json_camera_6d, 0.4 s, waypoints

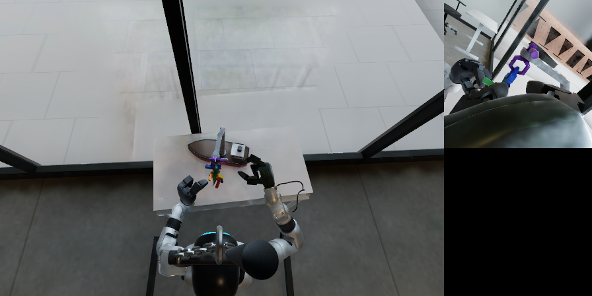R 71 72 809, -98 -14 11, 12 -98 -18, 22, tips -29 70 132, -24 95 129, -57 44 58. L -68 138 914, 83 -53 15, -3 -31 -95, 21, tips 23 62 121, 22 87 124, 50 34 46. Camera 1100, 1 -42 -91
{"right": {"position": [0.071, 0.072, 0.809], "rotation": [-0.131, 0.161, -0.978, 0.120, -0.977, -0.177], "gripper": 0.022, "thumb": [-0.029, 0.070, 0.132], "index": [-0.024, 0.095, 0.129], "middle": [-0.057, 0.044, 0.058]}, "left": {"position": [-0.068, 0.138, 0.914], "rotation": [-0.555, -0.787, 0.270, -0.025, -0.309, -0.951], "gripper": 0.021, "thumb": [0.023, 0.062, 0.121], "index": [0.022, 0.087, 0.124], "middle": [0.050, 0.034, 0.046]}}

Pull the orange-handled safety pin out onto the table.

{"right": {"position": [0.073, 0.105, 0.863], "rotation": [-0.089, -0.141, -0.986, 0.233, -0.965, 0.117], "gripper": 0.029, "thumb": [-0.029, 0.071, 0.131], "index": [-0.024, 0.094, 0.129], "middle": [-0.057, 0.044, 0.058]}, "left": {"position": [-0.068, 0.137, 0.914], "rotation": [-0.558, -0.784, 0.272, -0.023, -0.313, -0.950], "gripper": 0.028, "thumb": [0.022, 0.064, 0.121], "index": [0.021, 0.085, 0.124], "middle": [0.050, 0.034, 0.046]}}
